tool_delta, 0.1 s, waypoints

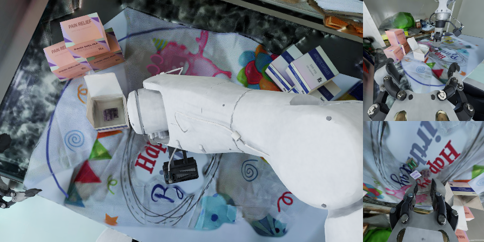R -37 870 151, -1 100 0, -98 -1 -20, 34. L -319 797 76, 82 -6 56, 56 0 -83, 120. Camera 921, 0 98 20, 100 0 0

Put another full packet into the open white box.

R501496500501500499499 L500500501500500500500
